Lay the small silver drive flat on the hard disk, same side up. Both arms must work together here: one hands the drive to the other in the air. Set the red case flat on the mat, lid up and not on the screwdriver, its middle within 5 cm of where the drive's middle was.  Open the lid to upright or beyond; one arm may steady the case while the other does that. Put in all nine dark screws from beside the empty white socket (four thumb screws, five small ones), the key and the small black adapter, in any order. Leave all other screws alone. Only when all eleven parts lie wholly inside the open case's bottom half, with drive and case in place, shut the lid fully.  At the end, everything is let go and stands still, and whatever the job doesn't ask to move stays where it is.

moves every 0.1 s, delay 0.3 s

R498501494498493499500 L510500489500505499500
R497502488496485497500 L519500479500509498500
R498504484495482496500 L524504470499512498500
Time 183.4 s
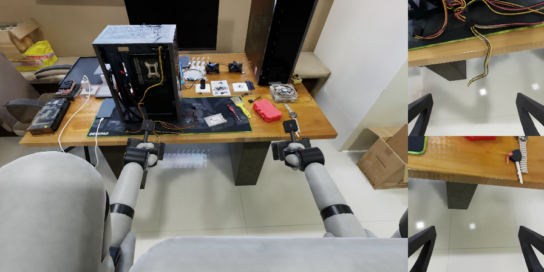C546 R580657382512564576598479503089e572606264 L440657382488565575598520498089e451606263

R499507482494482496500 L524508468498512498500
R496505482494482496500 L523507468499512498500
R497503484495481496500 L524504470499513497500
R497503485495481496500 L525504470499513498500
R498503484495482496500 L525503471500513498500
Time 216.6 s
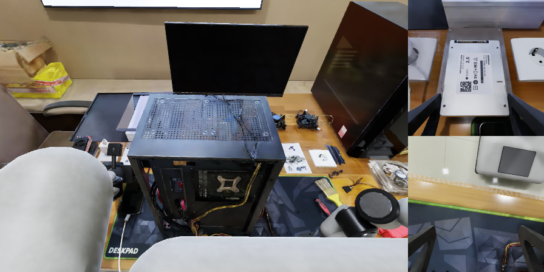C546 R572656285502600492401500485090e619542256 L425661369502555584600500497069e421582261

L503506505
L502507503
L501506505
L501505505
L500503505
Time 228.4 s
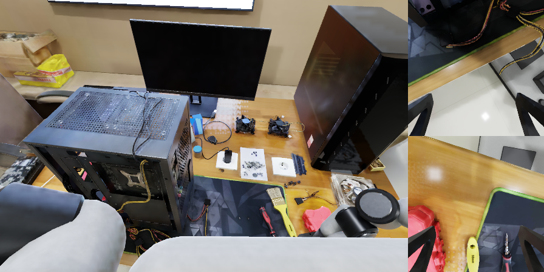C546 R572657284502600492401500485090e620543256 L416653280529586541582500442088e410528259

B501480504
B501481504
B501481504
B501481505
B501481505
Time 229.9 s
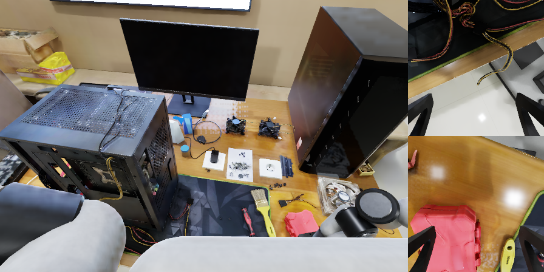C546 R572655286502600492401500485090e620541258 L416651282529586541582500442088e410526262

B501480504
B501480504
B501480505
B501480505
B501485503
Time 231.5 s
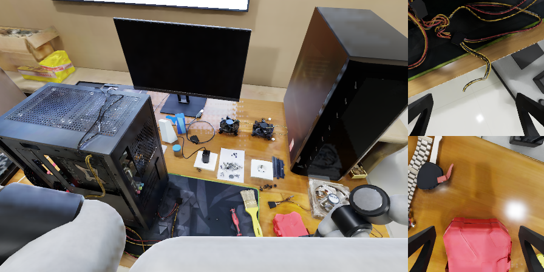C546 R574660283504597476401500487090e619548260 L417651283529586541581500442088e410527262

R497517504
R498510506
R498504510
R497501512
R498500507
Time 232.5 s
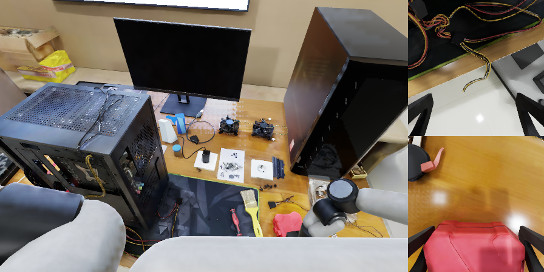C546 R573669288504595469401500487090e614560266 L417651283529586541581500442088e410527262

R500500505500500500460
R501499503500500500460
R501499501500499500460
R501499500500499500460
R501499501500500500460
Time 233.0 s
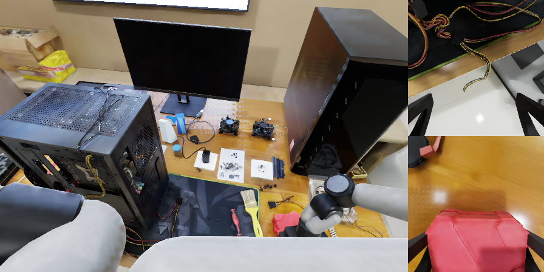C546 R572669291504595470401500487082e613561267 L417651283529586541581500442088e410527262

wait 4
R496479501
R492459501500502499490
R484466505501510499490
R482486507501517499490
R476498502500519499490
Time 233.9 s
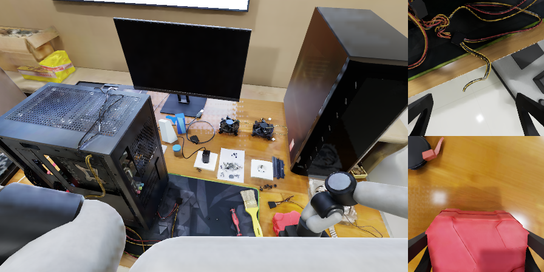C546 R571664290503595469401499487082e614559267 L417651283529586541581500442088e410527262

R469500497499519500490
R467501499499520500490
R467501500499520500490
R465500500499519501490
R464500499499519501490
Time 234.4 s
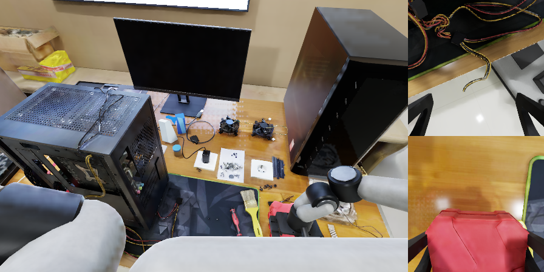C546 R559657294495596471402501520082e615555267 L417651283529586541581500442088e410527262

R465501499499519500490
R465501498498519500490
R465500498498519501490
R465500499499519501490
R464500499499519501490
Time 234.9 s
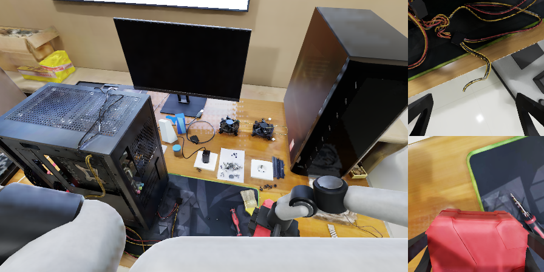C546 R543658296486596475415501552082e613561266 L416651283529586541581500442088e410527262

R464500498499519501490
R464499498499519501490
R464499499499519501490
R463499501499519502490
R463499501499519502490
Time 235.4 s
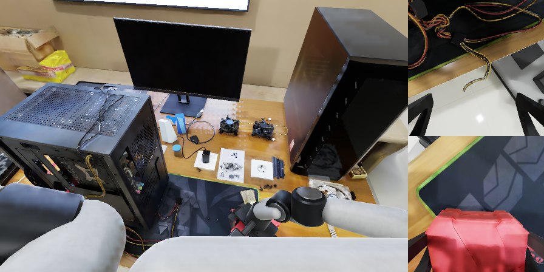C546 R528658298478596481438501578082e608571266 L416651283529586541581500442088e410527262

R463499500499520501490
R462498500500520501490
R462498501501519502490
R463499502500519502490e467526501
R464499502500520501490e464525501
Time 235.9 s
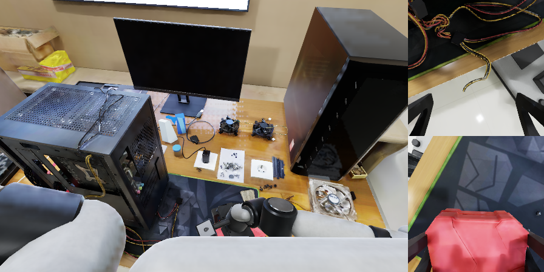C546 R512658299473596489468502595082e598585265 L416651283529586541581500442088e410527262

R463498502500520501490
R464499503501519502490
R468502501500519502490
R481502499500512501490
R488507500500505501490
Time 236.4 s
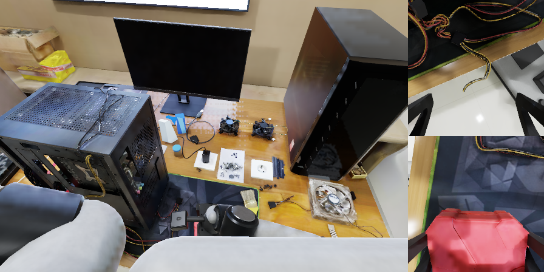C546 R496659302471596500501500600082e583596264 L416651283529586541581500442088e410527262

R494511502
R494513501500502500490
R494510498
R495507499
R498507500
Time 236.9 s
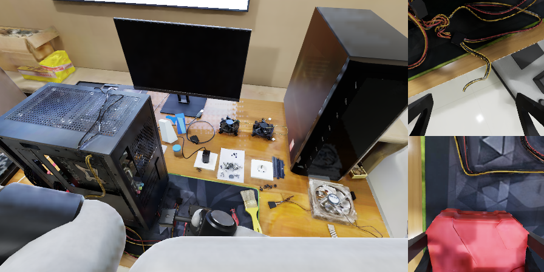C546 R491663302471596503513501599082e573602261 L416651283529586541581500442088e410527262

R498507499
R498506499
R498506499
R498504500
R497501499500500500514
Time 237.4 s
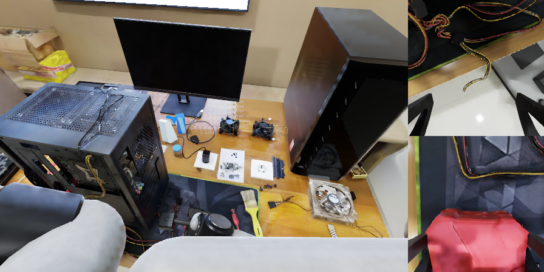C546 R490667302471596503513501599082e572603259 L416651283529586541581500442088e410527262

R498501498500500500509
R499501498500501500509
R499501498
R499500498
hold
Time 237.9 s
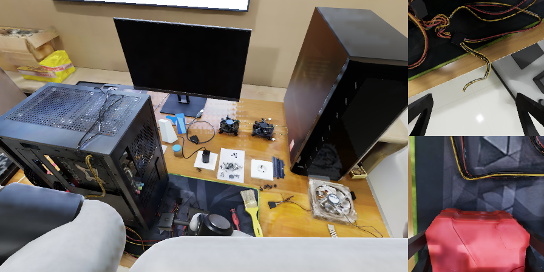C546 R490668302471595503513501599088e571604258 L416651283529586541581500442088e410527262

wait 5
R503493499501500508500
R505485499502500516500
R507492497501499511500
R505502493
R500502495499499500460
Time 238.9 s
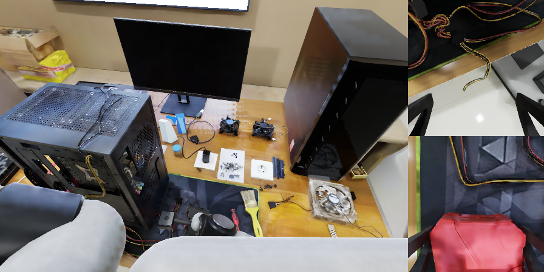C546 R488665303462592505514500599090e572604255 L416651283529586541581500442088e410527262

R499500498500499501460
R499500498500499501460
R498500498499499501460
R499500498499500500460
R500497500492500501490
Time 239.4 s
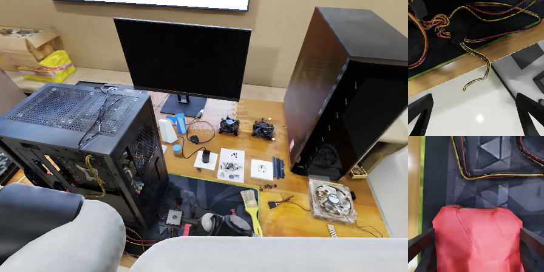C546 R490664302457590506513500599082e577604251 L416651283529586541581500442088e410527262

R500494501485500502490
R501492503481500502490
R502492506482500502490
R502492506482500502490
R502493506482500501490
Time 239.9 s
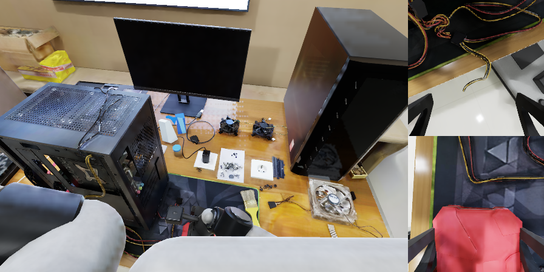C546 R490663301454589490513517598082e576603255 L416651283529586541581500442088e410527262

R501493507482500501490
R501493508481501502490
R502493508481501502490
R502493507482500501490
R502494507482500501490
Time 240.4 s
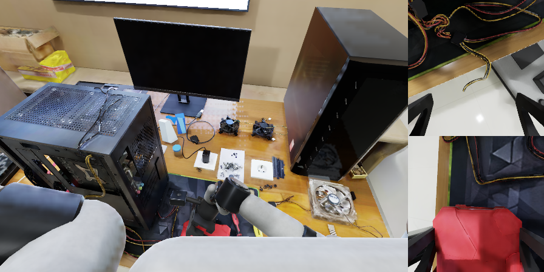C546 R490659303451580465511545589082e574601265 L416651283529586541581500442088e410527262

R501495509482501502490
R501497507489501501490e498486523
R501497506490500500490e499483525
R502496507488499501490
R503498508490500500490
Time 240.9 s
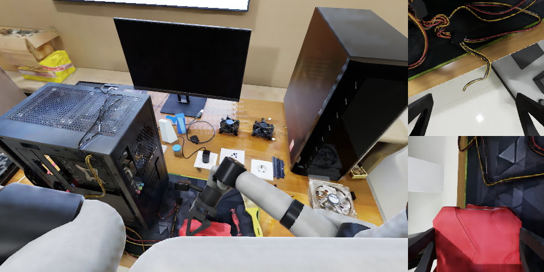C546 R490656306447562442510572569082e569597277 L416651283529586541581500442088e410527262

R502497508489500501490
R501497507486500502490e488480525
R502498506489500501490e491480524
R501499506497500499490
R500500504
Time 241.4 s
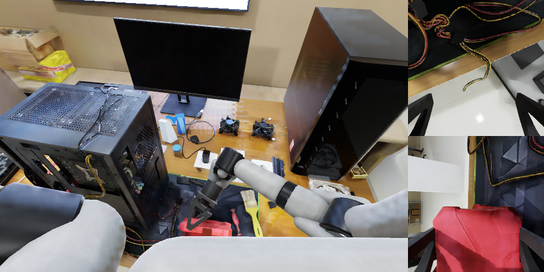C546 R491655308446546430507586551082e567591286 L416651283529586541581500442088e410527262

hold
hold
R500500501500500500514
R500500500500500500509
R500500500500500500509
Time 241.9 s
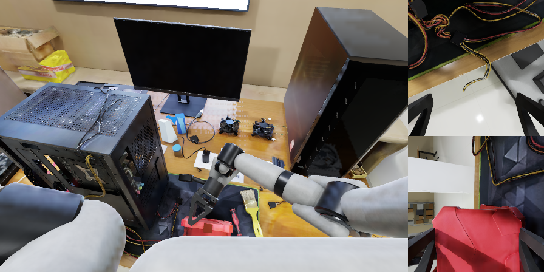C546 R492654310446544428507587548082e565587290 L416651283529586541581500442088e410527262

hold
hold
hold
hold
R500498502508499499500
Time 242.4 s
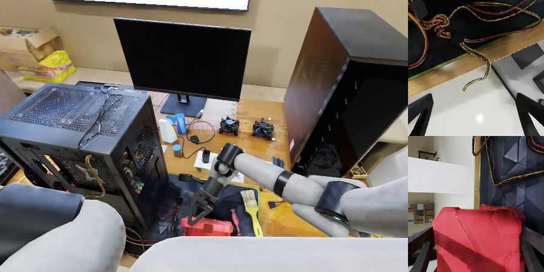C546 R491655310446544428507587548090e565587290 L416651283529586541581500442088e410527262

R501497503516499497500
R501496500520499496500
R505500496519500495500e522502489
R506504493518499495500e520503488
R506503495518499495500
R505505497519500495500
R505508495519500495500
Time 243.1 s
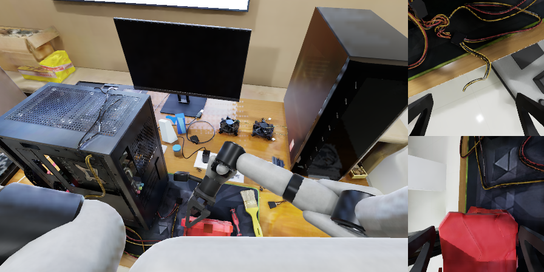C546 R490653310451568445509566574090e572589285 L416651283529586541581500442088e410527262

R505509495518500495500
R505507497518500495500
R504505499519500495500
R505505499519500495500
R505503498519500495500
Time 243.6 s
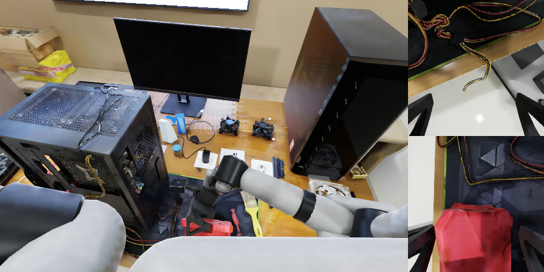C546 R491655310457586472512536592090e578592279 L416651283529586541581500442088e410527262

R505500497519500495500
R504497496519500496495
R504497496519501496495
R505497497519501495492
R504496495518501495492
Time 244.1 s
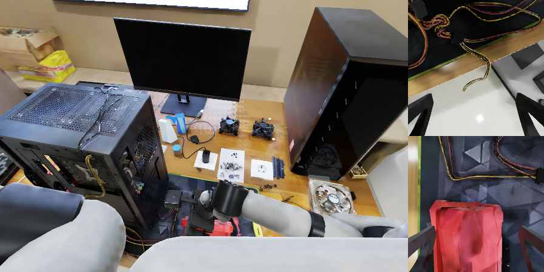C546 R492655309464593504512501599088e580594272 L416651283529586541581500442088e410527262

R503494496519501495492
R503495496519501495492
R503495496519501496492
R504495498519502496492
R504498497511502497492
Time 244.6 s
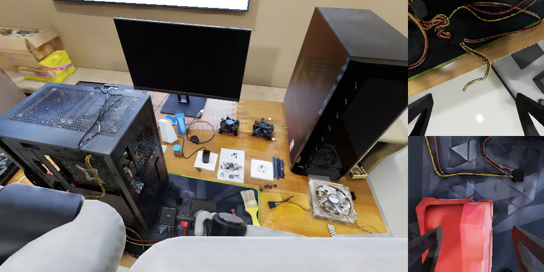C546 R493652308471590533512469594074e580596267 L416651283529586541581500442088e410527262

R503502497503501498492
R503501501500500499492
R503501503501501499492
R502500502500501499492
R502501501500501499492e501498504
